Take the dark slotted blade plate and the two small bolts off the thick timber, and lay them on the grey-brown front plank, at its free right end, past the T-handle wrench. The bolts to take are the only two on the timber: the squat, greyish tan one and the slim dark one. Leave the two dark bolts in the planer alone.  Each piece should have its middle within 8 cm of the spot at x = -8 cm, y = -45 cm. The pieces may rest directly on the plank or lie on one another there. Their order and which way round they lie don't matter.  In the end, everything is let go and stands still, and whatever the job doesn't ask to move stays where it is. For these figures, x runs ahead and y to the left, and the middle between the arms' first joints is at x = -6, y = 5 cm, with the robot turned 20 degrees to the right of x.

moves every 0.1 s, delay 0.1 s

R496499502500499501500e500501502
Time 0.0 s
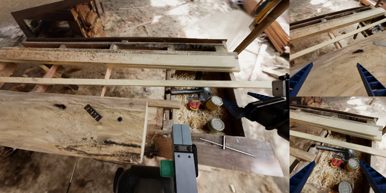C562 R584597303482559579597500523101e582581191 L377566290544559568585498447101e385539194

R486497508501498503500e500503508
R470495517502495507500e500507517
R454491524503492510500e499510526
R439485529503490512500e499511535
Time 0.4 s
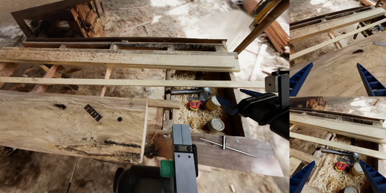C562 R575595307474556578596506527101e582583196 L377566290544559568585498447101e385539194

R426479530503487512500e498511543
R415473527503484512500e496510549
R407468522502482512500e494507554
R400464514501480510500e492502558
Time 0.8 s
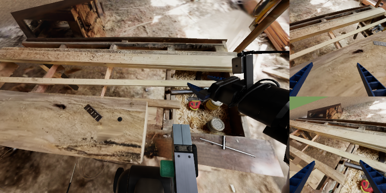C562 R544586318450547573587522545101e580587213 L377566290544559568585498447101e385539194

R397462503501479508500e490498560
R396463491501477505500e488492560
R400467479501476501500e486487561
R407473469501477497500e484481559
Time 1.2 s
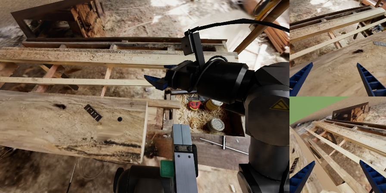C562 R502572317426541553566531568101e576585237 L377566290544559568585498447101e385539194

R417481461502479494500e482476556
R428489457502481491500e481472552
R441499456503483488500e481469548
R453506459504485486500e481466543
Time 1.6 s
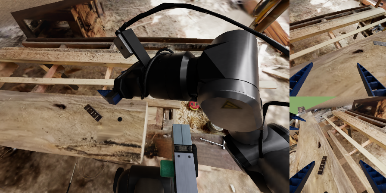C562 R469566301418548531547526584101e569576259 L377566290544559568585498447101e385539194

R465512463505488485500e481466537
R475516470506491485500e482467530
R483518476506493486500e484470524
R491517483506495488500e487473519
